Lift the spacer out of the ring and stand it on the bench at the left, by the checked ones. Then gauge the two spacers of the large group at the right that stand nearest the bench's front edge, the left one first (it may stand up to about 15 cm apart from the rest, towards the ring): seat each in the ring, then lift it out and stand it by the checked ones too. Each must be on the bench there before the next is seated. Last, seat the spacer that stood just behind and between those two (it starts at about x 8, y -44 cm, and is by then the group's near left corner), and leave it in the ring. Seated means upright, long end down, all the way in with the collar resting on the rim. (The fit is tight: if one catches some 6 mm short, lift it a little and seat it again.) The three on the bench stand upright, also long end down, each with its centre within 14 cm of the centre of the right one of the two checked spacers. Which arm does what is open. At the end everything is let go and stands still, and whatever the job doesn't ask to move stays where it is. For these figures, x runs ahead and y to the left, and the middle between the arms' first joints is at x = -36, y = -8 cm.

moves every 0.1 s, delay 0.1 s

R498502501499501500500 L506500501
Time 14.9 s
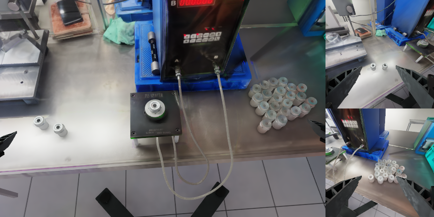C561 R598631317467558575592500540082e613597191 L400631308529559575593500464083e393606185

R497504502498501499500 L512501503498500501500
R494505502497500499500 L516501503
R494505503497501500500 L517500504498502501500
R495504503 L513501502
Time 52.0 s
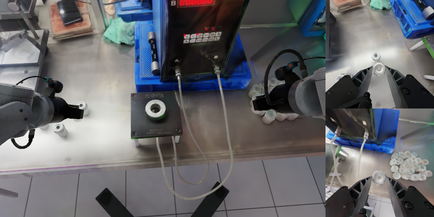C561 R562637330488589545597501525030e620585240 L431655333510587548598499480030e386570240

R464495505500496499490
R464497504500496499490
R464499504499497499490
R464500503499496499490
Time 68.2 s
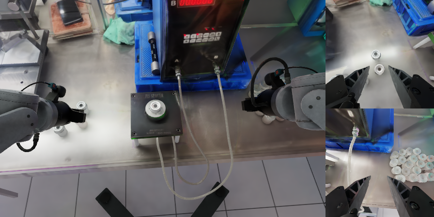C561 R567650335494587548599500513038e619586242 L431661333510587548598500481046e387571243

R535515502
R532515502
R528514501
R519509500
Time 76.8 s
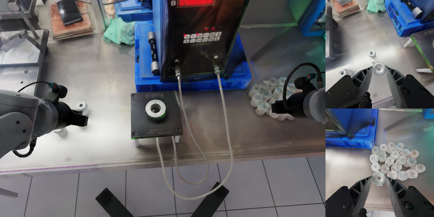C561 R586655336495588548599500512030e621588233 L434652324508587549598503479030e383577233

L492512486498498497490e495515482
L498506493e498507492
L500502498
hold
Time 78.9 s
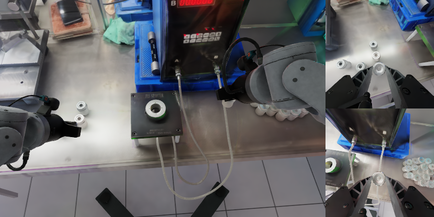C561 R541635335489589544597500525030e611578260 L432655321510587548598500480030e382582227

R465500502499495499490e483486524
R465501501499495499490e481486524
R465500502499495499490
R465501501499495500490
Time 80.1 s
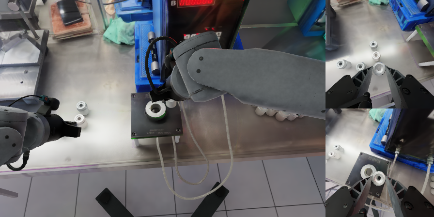C561 R503635335484591538592499540030e587570283 L432655321510587548598500480030e382582227

R482502500
R486503499
R487504500
R490504500
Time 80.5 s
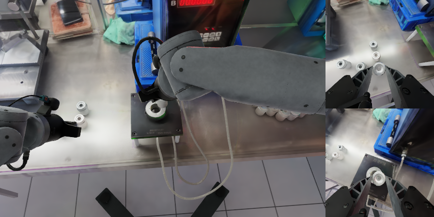C561 R496636334484591538591499542030e582570286 L432655321510587548598500480030e382582227

R492504500
R493505500
R495504500
R497505500
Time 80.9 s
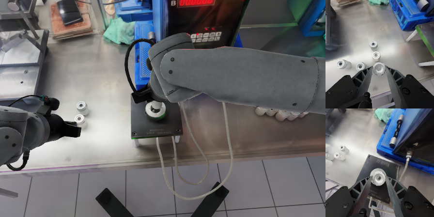C561 R493637334484591537591499542030e579570287 L432655321510587548598500480030e382582227

R498506501
R499506500
R500506500
R500507500
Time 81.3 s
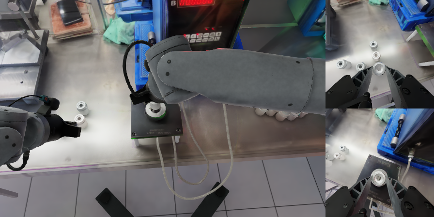C561 R492638334484591538591499542030e578571288 L432655321510587548598500480030e382582227

R500507500e501509502
R501505500e502508501
R501503499
R502502500
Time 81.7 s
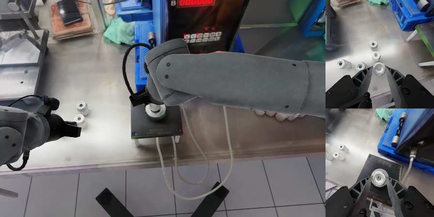C561 R492640334484591537591499542030e578573288 L432655321510587548598500480030e382582227

R501502501
hold
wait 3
R501500500 L500506500
R501501499 L500512500
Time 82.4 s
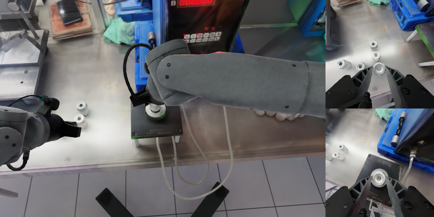C561 R492640334484591537591499542030e578573288 L432655321510587548598500480030e382582227

R501501498 L500516499
R501502498 L500516499
R501502498 L500513499
R501502498 L499513499
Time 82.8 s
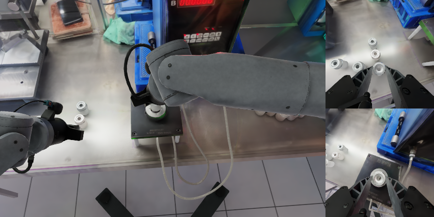C561 R493640334484591538591499542030e579573288 L432661321510587548598499480030e382582229

R500502498 L499513500
R500502499 L499513500
R500502499 L500510500
R500504499 L500508500
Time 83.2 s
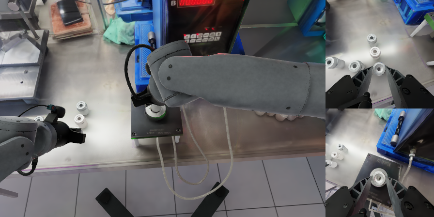C561 R493640334484591538591499542030e579573288 L432665321510587548598499480030e382582230

R499505499 L500508500
R500504499501500501490 L499506500500500500518
R500503499 L499503500500500500518
R500503499502500501490 L499500500500500500513
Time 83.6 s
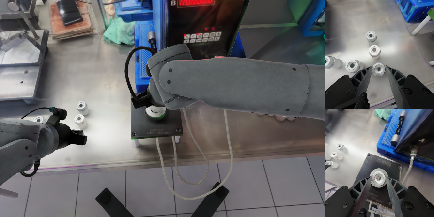C561 R493642334483591539591499542030e579574288 L432668321510587548598499480045e382581231

R500503500503500501490 L499499500
R500503498 L499497500
R500503499 L500494500
R500502500 L500493500
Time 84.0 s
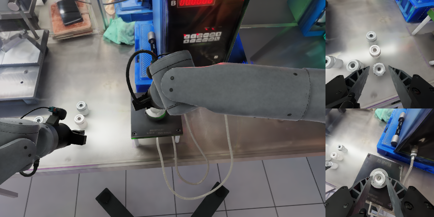C561 R493643334482589541591499542030e580575288 L432667320510587548598499480046e382581231

R501502499501500501490 L500493501
Re503505499 L500494501
R501502499 L500494501
L500495500
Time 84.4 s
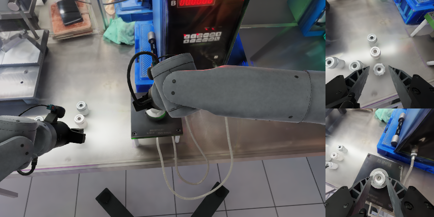C561 R493643334481589542591500542030e581576288 L432665321510587548598499480046e382582230

L500495500
R500501499 L501495500
L500494500
L500494500
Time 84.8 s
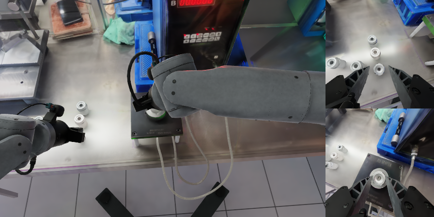C561 R493643334481589542591500542030e581576288 L432663320510587548598499480046e382582229

R500502499501500500490 L500494501
R500502499 L500494501
L500496500
L500498500
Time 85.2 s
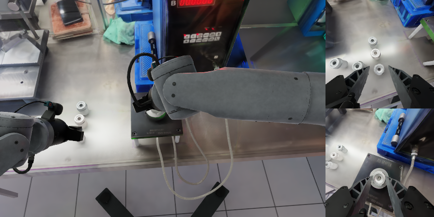C561 R493643334481588543591499542030e581576288 L432661321510587548598499480046e382582229

hold
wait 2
R500505499
R501509498501500501490
R501507499
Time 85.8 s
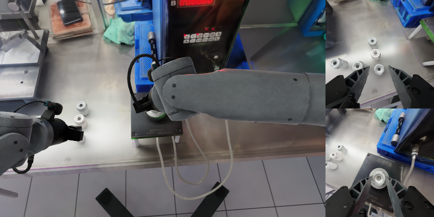C561 R493645334481588543591499542030e581577288 L432661321510587548598499480046e382582228

R500506499
R500506500
R500507500
R500506500
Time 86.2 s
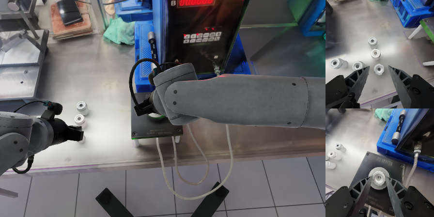C561 R493647333480588543591500542030e582579288 L432661321510587548598499480046e382582228

R500506500
R499505500
R499505500
R499504500
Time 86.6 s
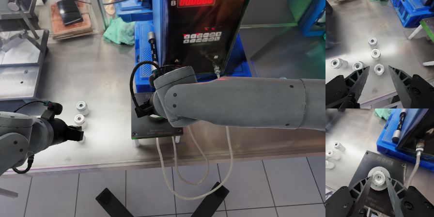C561 R493649333480588543591500541030e582579288 L432661321510587548598499480046e382582228

R500503500
R500503500
R500503499
R500503499
R500503500
R500503500
R500503499
R500503499
R500503500
R500503500
R500503499
R500503499
R500501500500500500521
R500500500500500500521
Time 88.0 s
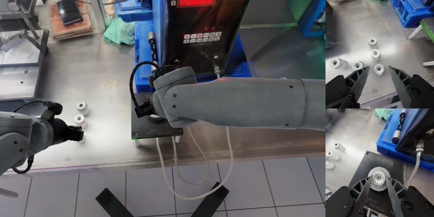C561 R493649334480588544591500541032e582579288 L432661321510587548598499480046e382582228

R500498500500500500515
R499495500
R499486501
R499477502
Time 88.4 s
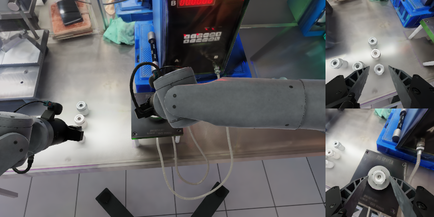C561 R493648333481588542591500541049e582578288 L432661321510587548598499480046e382582228

R499465503
R499458503
R499470504
R499486505
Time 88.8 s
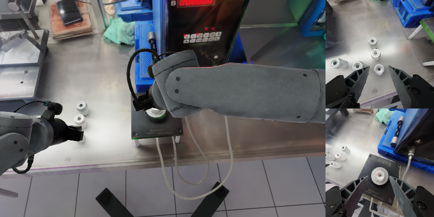C561 R493637332480588542591500542049e582574287 L432661321510587548598499480046e382582228

R500497503
R500497503
R500497503
R500497502
R500498501
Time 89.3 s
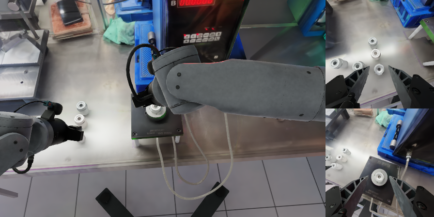C561 R493636333480588543591500541049e582573286 L432661321510587548598499480046e382582228

hold
hold
hold
hold
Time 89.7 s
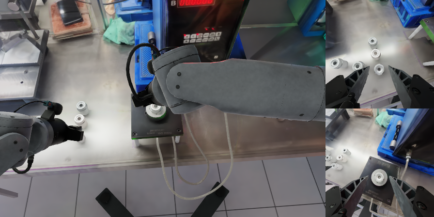C561 R493635333480588543591500542049e582573286 L432661321510587548598499480046e382582228

hold
hold
hold
hold
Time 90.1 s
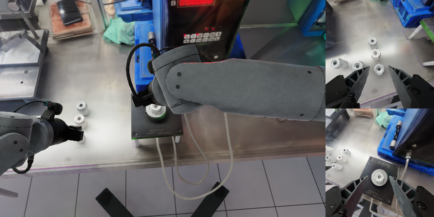C561 R493635333480588543591500542049e582573286 L432661321510587548598499480046e382582228

hold
hold
hold
hold
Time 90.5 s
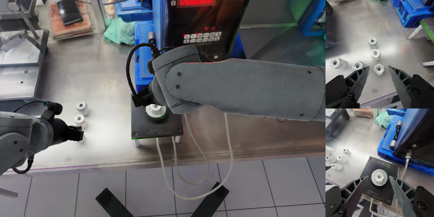C561 R493635333480588543591500542049e582573286 L432661321510587548598499480046e382582228

done
